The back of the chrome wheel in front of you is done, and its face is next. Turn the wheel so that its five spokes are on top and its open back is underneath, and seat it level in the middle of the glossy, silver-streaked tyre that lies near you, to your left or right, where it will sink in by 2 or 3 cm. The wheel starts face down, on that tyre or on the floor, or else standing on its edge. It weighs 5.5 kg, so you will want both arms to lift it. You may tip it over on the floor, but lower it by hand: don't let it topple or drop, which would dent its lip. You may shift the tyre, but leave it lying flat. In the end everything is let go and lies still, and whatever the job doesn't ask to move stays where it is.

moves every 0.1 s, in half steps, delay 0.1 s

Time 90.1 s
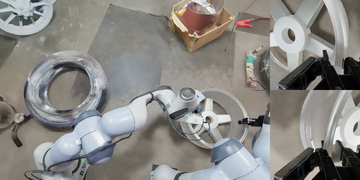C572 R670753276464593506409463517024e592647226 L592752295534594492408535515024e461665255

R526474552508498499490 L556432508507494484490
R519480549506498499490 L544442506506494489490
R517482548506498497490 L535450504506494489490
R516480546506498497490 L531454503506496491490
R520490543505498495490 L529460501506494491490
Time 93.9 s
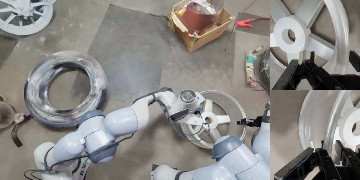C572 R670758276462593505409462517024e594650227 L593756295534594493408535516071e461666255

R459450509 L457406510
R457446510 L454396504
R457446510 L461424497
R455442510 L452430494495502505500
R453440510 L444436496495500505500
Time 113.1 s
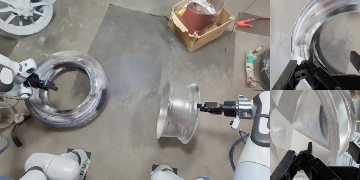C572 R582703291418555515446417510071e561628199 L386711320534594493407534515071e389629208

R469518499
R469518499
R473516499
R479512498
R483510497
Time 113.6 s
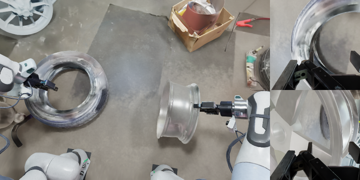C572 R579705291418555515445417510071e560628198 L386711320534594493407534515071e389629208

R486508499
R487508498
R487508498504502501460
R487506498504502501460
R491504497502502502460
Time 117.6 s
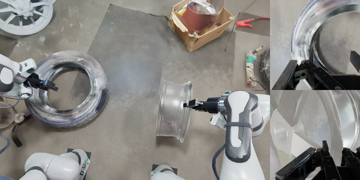C572 R563702294434574514427433512019e550628183 L386711320534594493407534515071e389629208

R387488514495500485490
R391494513495500485490
R397500512495500483490
R420504508496502487490
R412510509495502485490
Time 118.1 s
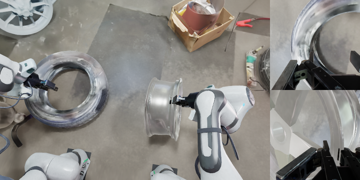C572 R546700298446583512418444513017e545629176 L386711320534594493407534515071e389629208

R406514511493502481490
R426514507493502485490
R420520508493502483490
R418526508493502481490
R442524504493502485490
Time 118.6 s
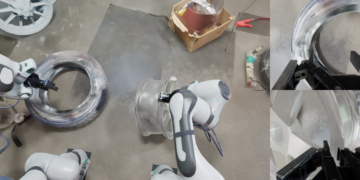C572 R531701301456589511412455514016e542630174 L386711320534594493407534515071e389629208

R436530505491502481490
R434536506490502477490
R453532500489502482490
R447538501486502480490
R443542502484502478490
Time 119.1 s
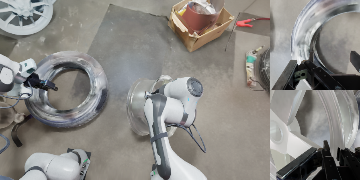C572 R518704303468594513407467514015e539630175 L386711320534594493407534515071e389629208

R461536499483502483490
R455542500482502479490
R451546501480502477490
R469538497480502481490
R464544500480502479490
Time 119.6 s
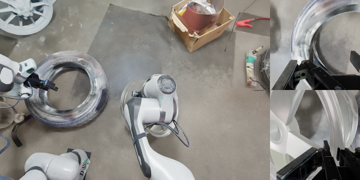C572 R505709306481598511403480515015e537630180 L386711320534594493407534515071e389629208

R460548501479504475490
R477540498480504479490
R471546499480504477490
R472548501479504475490
R487538498480504479490
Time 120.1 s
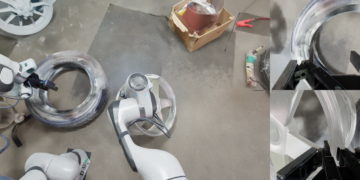C572 R493716307494599509401493516015e536629190 L386711320534594493407534515071e389629208

R482544501480504477490
R480548503481504473490
R499536504482504477490
R495542507481506475490
R494544509481506471490
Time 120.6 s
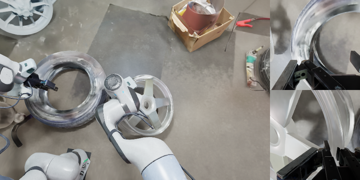C572 R482725308505600506401504515014e537629203 L386711320534594493407534515071e389629208

R512530508481506475490
R506538509481508471490
R504542511480508469490
R518526511483508471490
R516532511482508469490
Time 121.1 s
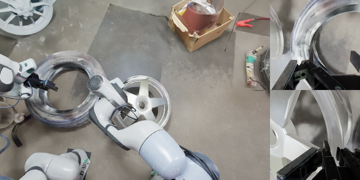C572 R473735309518598503403517515014e538634221 L386711320534594493407534515071e389629208

R514534512482508469490
R515538514484508464490
R513540514484510464490
R517538513484510464490
R521532513484510466490
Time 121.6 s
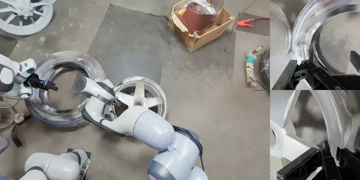C572 R465747310531595500406531514015e533643238 L386711320534594493407534515071e389629208

R527522514484510468490
R535512512486508468490
R541500511487508470490
R544490510488508470490
R500500500500500500490
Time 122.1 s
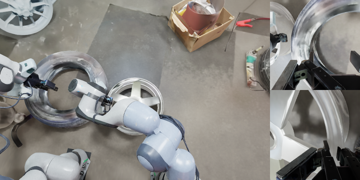C572 R460758311540592497409540514016e526653248 L386711320534594493407534515071e389629208

R500500500500500500490
R502500500500500502486
R506492499498500502485
R506492499498500502540
R506492499498500502540
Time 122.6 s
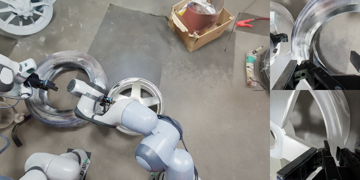C572 R460758311541591497410541514015e524653248 L386711320534594493407534515071e389629208

R506492499498500502540
R518498489495500497540
R525512481493502495528
R526520477491502494516
R522520478491500495500
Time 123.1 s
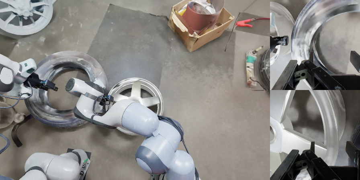C572 R459755313539592500409538515066e525652247 L386711320534594493407534515071e389629208

R515516483491500497500
R506510489494500499500
R499504492
R493500495
R491500497
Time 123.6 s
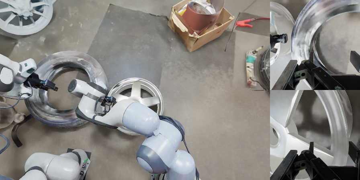C572 R462756312541591498410541514066e526652247 L386711320534594493407534515071e389629208

R494502499
R496502501
R480478503
R465454506
R459426507
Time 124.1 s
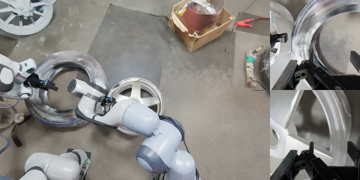C572 R461755311540591497410540514066e525652247 L386711320534594493407534515071e389629208

R457408508
R461400507
R472422505
R507434503503500508500
R540442499504500513500
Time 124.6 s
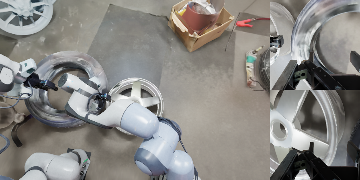C572 R455741311539592496409539513066e525650244 L386711320533594493407534515071e389629208

R570440496505500519500
R596448493508498523500 L516502497500500498480
R613460486510498525500 L530506497499500496480
R622474480512498524500 L546510494499498496480
R604486478513500516500 L546510494499498494494
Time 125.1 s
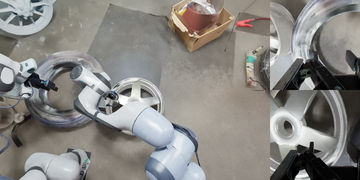C572 R466733312522597494403522512066e534641234 L387711320533594493407534516051e389629208

R603490476513500516500 L563514491501496492500
R601492476513500518500 L577516488500494488500
R606492479514500522500 L593518486501492486500
R597490487515502516500 L582512483501492486500
R603488488515502516500 L584512479501492486500
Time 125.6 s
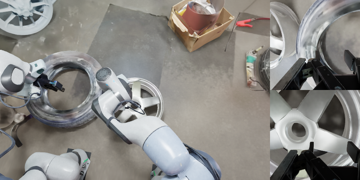C572 R481733309507600495401507512066e539632216 L398715320534593491408536516051e390629208

R603488486514502520500 L587510476503492483500
R609488485514502524500 L595512475503492483500
R596488489513502518500 L581508477503492485500
R600488488515502516500 L583512477501492486500
R595488487513502518500 L583516477501492484500
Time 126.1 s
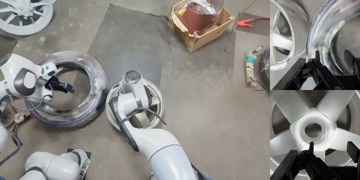C572 R496733307493600496401493512066e539629202 L410718319539592491409540515051e390629207

R601490486514502524500 L591520476501492484500
R587490489513502518500 L575516478501492486500
R593492488513504518500 L577520478501492486500
R591492486512502520500 L579522478501492484500
R599492484512502524500 L585528477501490484500
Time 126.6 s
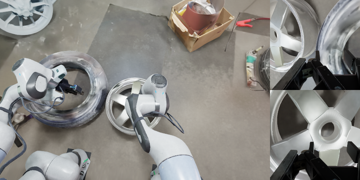C572 R511734306478598498403478511066e541628195 L423724317543590492411544514051e390629206

R585492487511502518500 L571522477501492486500
R587494485509504519500 L571526477500492488500
R584494483510502521500 L573528479500492486500
R592496480508502523500 L580534480500490486500
R578494480507502519500 L566530482500490488500
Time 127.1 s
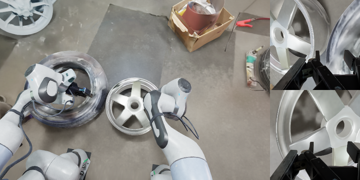C572 R526735305464593501407464510066e544628193 L435730315548587493414548513051e390629207

R580498480506502521500 L564538485498492488500
R578502480506502523500 L565542486498492488500
R580506480506500523500 L567548488498492490500
R571508485506502521500 L557544492499494492500
R549524491503502516500 L549544491499496492500
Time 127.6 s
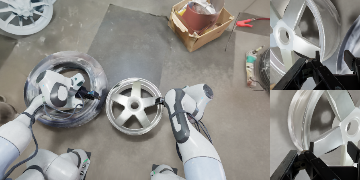C572 R541736302452588504413452509066e547628194 L445737313551586494415551511051e391629210

R526534497502502512500 L540540495499496492500
R510540500501500508500 L534538496499496494500
R506538501501500506500 L530534497501498494500
R511534502 L526530495501498494500
R513528504503504504500 L524524496501498494500
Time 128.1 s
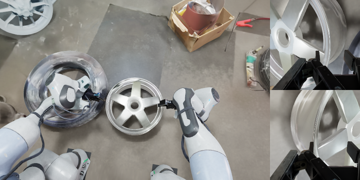C572 R544742301447585502416447509066e549628198 L451743313552585493415552510051e393628215

R515524503505504503500 L520522497501498494500
R515522503505504503500 L520520497501498494500
R515524503 L519520495501498494500
R513522504 L517518495
R513516504 L513514496
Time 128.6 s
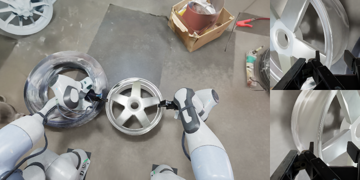C572 R544745301445583503417445509066e550628201 L453747312552585493416553510051e394628217

R513510504 L509510496
R511506504 L508506497
R511504504 L508504497501496496500
R511504504 L506504497
R509504503 L506502497
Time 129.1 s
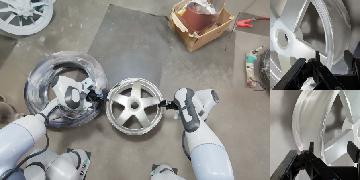C572 R545746301445583504417445509066e551628202 L454748312553584494416554509051e395628218

R504504499 L504500497
hold
R496500499
R494498501
R496498501
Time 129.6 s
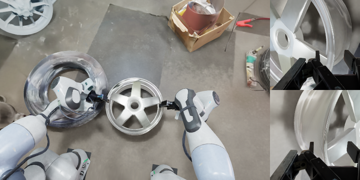C572 R546747301445584505417445509066e551628202 L455748312554584494416554508051e395628218

hold
hold
hold
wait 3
R491512504500500500485 L510512500
R481526505500500500485 L520524500
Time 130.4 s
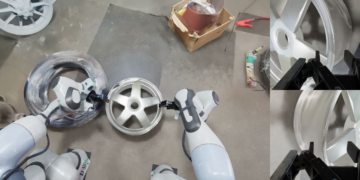C572 R545747301445583505417445509065e551628202 L455748312554584494416554508051e395628218

R481528505500500500487 L520528500
R479536506 L520538498
R479536506 L516540501
R481536507 L515540503
R483534505 L515538503
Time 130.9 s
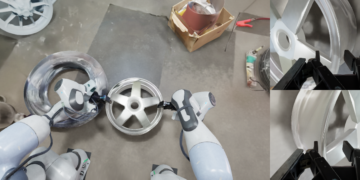C572 R542751302445583506417445510051e551628203 L459752311555584495417555509051e396628220

R485532505 L513534504
R485528505 L511532506
R485526507 L511530506
R485526507 L511528506
R487524506 L509524506
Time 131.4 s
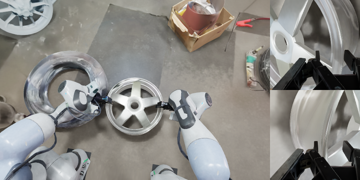C572 R540755302445583506417445510051e551628206 L461756311555584495417555508051e399628224

R491520504 L508520509
R492514503 L504514509
R494512503 L502512510
R495510505 L502510510
R495510505500496500460 L502510510500500500460
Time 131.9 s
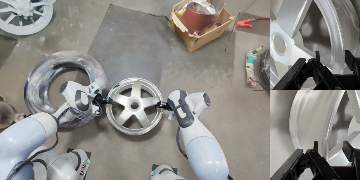C572 R539756302445583506417445510051e551629207 L461757310554584495417555508051e400628225

R496508503500496500460 L502508510500500500460
R499506504500498500460 L502506510498500500460
R503502504500498500466 L503504508498500500464
R499498504500498502481 L503502504500500500479
R495496505500498502484 L502498502500500500485
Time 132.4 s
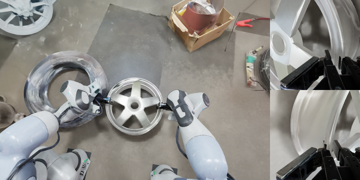C572 R539758302446584505417446509016e552629208 L462758311554584495417555509016e401628226

R495496505500498502484 L502498502500500500485
R495496505500498502484 L502498502498500500485
R495496505
R495496505
R495496505
R495496505
R495496505
R495496505
R495496505
R495496505
R495496505
R495496505
R495496505
R495496505
R495496505
R495496505
R495496505
R495496505
R495496505
R495484505 L507484503
R495472505498500502490 L511470502
R493458507 L515456503
R490444510 L519442507
R490434512 L520432509
R490424512 L520424511
R490422512 L520420511499496494490
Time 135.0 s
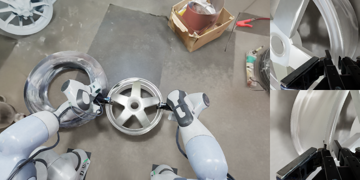C572 R539758302446584505417446510016e552629208 L461758311551585494415552510015e401628226

R490418512 L522416510501496492490
R490414512 L522412510501496492490
R490408512 L522406510501496492490
R490402514 L522400510501496492490
R490394514 L522392510500496490490
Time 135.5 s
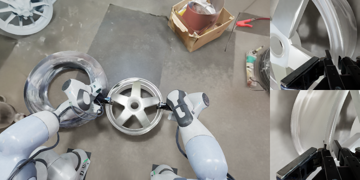C572 R539758302446584505416446510016e551629208 L461758311550586493414550511015e401628226

R490386514 L522384510502496487490
R490376514 L522376510502494487490
R488364514 L522362512502494487490
R490352514503500506490 L522350512503494485490
R489354516505500505490 L522354512505494485490
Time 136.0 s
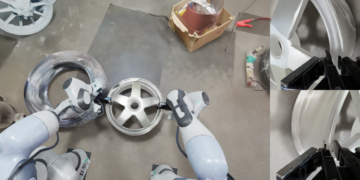C572 R539757302447585503416447511016e551629208 L461757311548587491413549510015e401628226

R490360514507500505490 L522358512505494485490
R490346512507500505490 L522346512507494484490
R490352510507502505490 L522352508505494485490
R489356508507502505490 L524356508505494485490
R489342508507502505490 L522342508507494484490
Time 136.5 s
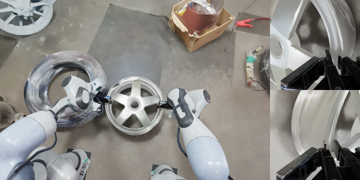C572 R540753303446584503416446511016e551628206 L461753312548587491413549510015e399628224

R489348508507500505490 L521348506505492485490
R489354506505500505490 L521354506505492485490
R489334508507500505490 L521334506507492484490
R489340506507500505490 L521340506507494484490
R489346506507502505490 L521346506507494484490
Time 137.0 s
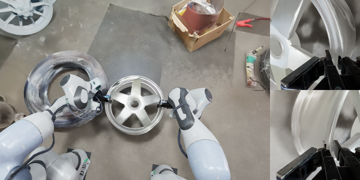C572 R540748303446584502416446511016e551628204 L461748312548587490413549510015e398628221

R489356504507502505490 L521356506507494484490
R488338502505502505490 L521338504505494485490
R488344502505502505490 L521342504506494487490
R488348502505500505490 L521346504506492487490
R487356504507500505490 L519356505508492486490
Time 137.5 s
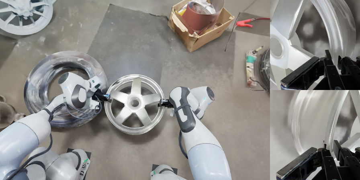C572 R540744304446584503416446511016e550628201 L462744312549587490414549510015e397628219

R482332503507500505490 L515332505507492484490
R482338501505500505490 L515336503508492486490
R482342501505502505490 L515340503508494486490
R484352501507502505490 L517350503508494486490
R482330499507502505490 L513328504508494486490
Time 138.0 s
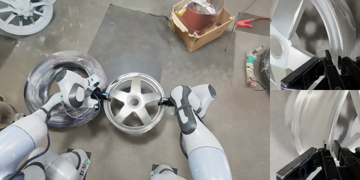C572 R539739304446584503416446510016e549628199 L461739313549587490414550510015e395628216

R482338499505502505490 L514336501506492487490
R482342499505502505490 L514342501508492486490
R484352499507502503490 L516352501508492486490
R472330501507502503490 L505330503508492486490
R471336499505502503490 L505336503508492486490
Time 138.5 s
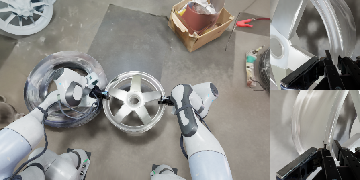C572 R539734305446584503416446511016e549628197 L461734313549587490414550510015e394628214

R474342501507502505490 L505340503508492486490
R476352500507500505490 L507352503508492486490
R466330502507500503490 L497328505508492486490
R465338500505502503490 L498336502508492486490
R467342500507502503490 L498340502508492486490
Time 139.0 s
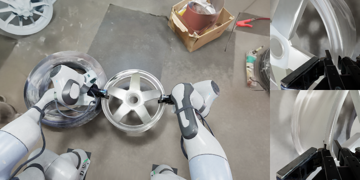C572 R537728306446584502416446511016e548627195 L459729314549586489414550510015e393628213

R471352497507502503490 L502352502510492486490
R453336500507502503490 L485336505508492486490
R455342500505502503490 L486342502508492488490
R457346499507502503490 L491346504508490488490
R465356498507502503490 L496354503510490488490
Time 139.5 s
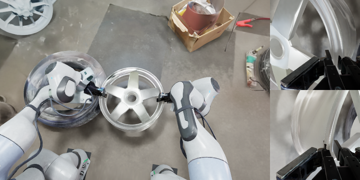C572 R534723307446584502416446511016e547627194 L456723315549586489414550510015e393628211

R451336501507502503490 L483336505508490488490
R455342498507502503490 L486342502508490486490
R457346497507502503490 L488346502508490486490
R465354496507502503490 L496356501510490486490
R447350501507502503490 L479352506508490486490
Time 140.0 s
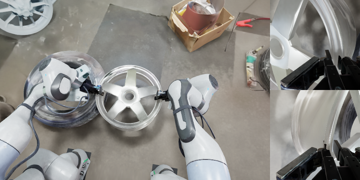C572 R531719308446584502416446510016e547627194 L453719316549586489414550510015e392629210

R451356499507502503490 L482358503508492488490
R455358498507502503490 L486360502508492488490
R463362496507502503490 L494364501510492488490
R448352503507502505490 L477356508510492486490
R451356501507502505490 L483358505510492486490
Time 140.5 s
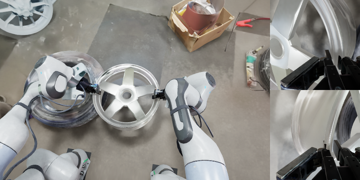C572 R528717309446584502416447510016e546627193 L450717317549587489414550510015e391629210

R453358500507502505490 L485360505510492486490
R461362499509502505490 L492364501510492486490
R457360499509502505490 L489364504510492486490
R463364498509504505490 L494366501510492486490
R436360507509504505490 L467362510510492486490
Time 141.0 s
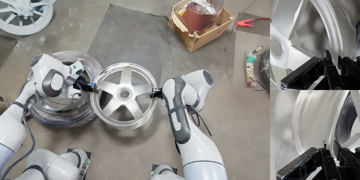C572 R525715310447585501416447510016e546627193 L446715318549586489414550509015e391629210

R440362505509504505490 L471364509510492486490
R446364506509504506490 L477366508512492488490
R429362513509504506490 L460364515512492488490
R441366512509504506490 L472366513512492488490
R449366511509504506490 L479370510512492488490
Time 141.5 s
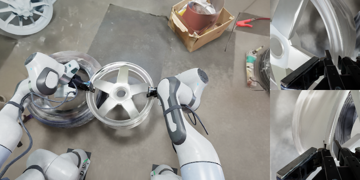C572 R519713310448585500415448510016e546628193 L440714319549586489414550509015e390629210

R444368514510504508490 L476370512510492488490
R425370522510504508490 L456372518510492488490
R431372522510506508490 L462374517510492488490
R439374521510506508490 L470376515510492488490
R500500500500500500490 L500500500500500500490
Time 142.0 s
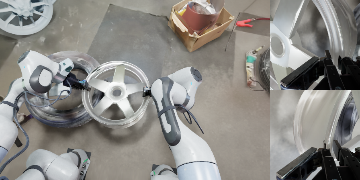C572 R513717310448586498415449511015e545628195 L435714320549586489414550510015e390629210

R500500500500500500490 L500500500500500500490
R513488496 L519452503503496495490
R513452502507500503490 L519428513510492498490
R509422503507500503490 L505428517510488498490
R514410501509502503490 L499428518509488496490
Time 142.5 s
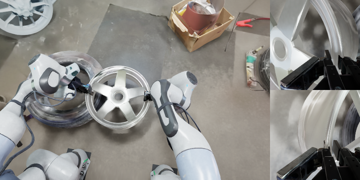C572 R517729308450586494414450512015e546628200 L438723317547587482414549513015e392628214

R522406498509502503490 L497428519509488496490
R532406496509502503490 L497428519509488496490
R539408493509502503490 L497428519509488496490
R549408489509502503490 L497428519509488496490
R559406488509502503490 L497428519509486496490
R567406486509502503490 L495430519509486496490
R572406483511502502490 L501430516509486496490
